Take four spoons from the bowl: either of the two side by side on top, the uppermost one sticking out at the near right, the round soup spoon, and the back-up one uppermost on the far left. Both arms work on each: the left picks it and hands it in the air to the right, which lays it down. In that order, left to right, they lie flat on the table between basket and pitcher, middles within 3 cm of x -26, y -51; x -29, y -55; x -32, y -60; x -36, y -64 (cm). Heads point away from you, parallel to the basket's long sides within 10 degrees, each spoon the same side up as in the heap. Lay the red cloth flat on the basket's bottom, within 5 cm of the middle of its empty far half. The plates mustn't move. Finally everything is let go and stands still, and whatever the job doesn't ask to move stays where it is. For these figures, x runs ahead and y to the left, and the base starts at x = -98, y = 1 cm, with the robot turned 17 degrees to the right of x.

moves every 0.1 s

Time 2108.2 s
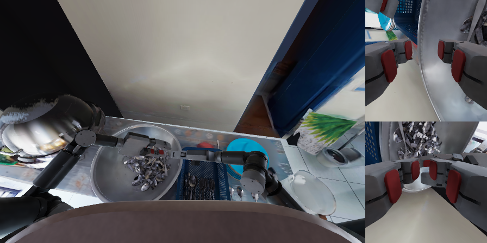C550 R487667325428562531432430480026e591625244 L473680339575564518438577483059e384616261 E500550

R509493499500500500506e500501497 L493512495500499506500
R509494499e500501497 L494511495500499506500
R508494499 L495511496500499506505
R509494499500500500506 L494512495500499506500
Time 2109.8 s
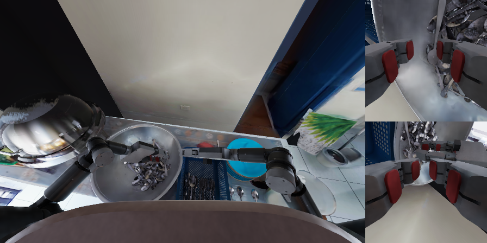C550 R500657323428562531432430481029e597625245 L465697333550584522418554480054e391620256 E500550

R500501500500499500506 L502506498499500503500
L501506498500500503507
L501505499
R500501499500500500506 L501504499500500501500
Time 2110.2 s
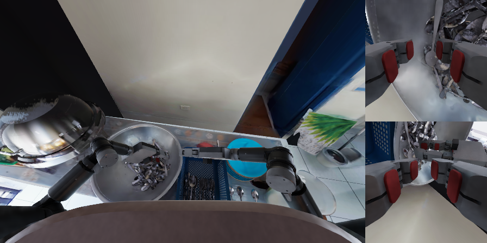C550 R500657323427562530432430480032e597625245 L465699333547586521416551480053e393621257 E500550

L500505498500500502506
L501505498
L501504499499500501500
L501503499499500502506
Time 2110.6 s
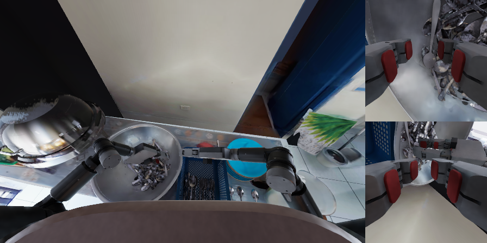C550 R500657323428562530432430480033e597625245 L465701332545587521415549479059e394621256 E500550

L501503500
L501503500
R500500500500500500505 L501503499500500501507
L501503499
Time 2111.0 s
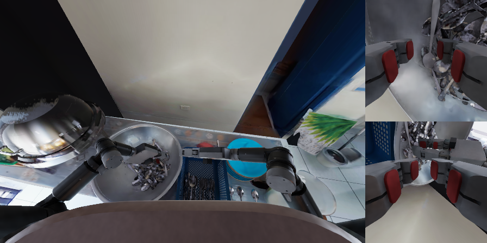C550 R500657323428562530432430480031e597625245 L465702332543588521414547479055e395621257 E500550

L501503499
R500501500500500500506 L500502499500500501505
L501502499
L501503499500500501500
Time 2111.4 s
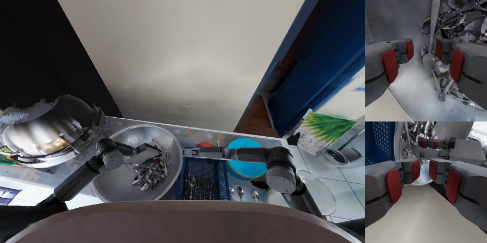C550 R500657323428562531432430480029e597625245 L466703332542588521413546480056e395621257 E500550

R500500500500500500505 L500503499500500501507
L501503499
L501503499500500501500
R499501500500500500505 L501503499500500501506
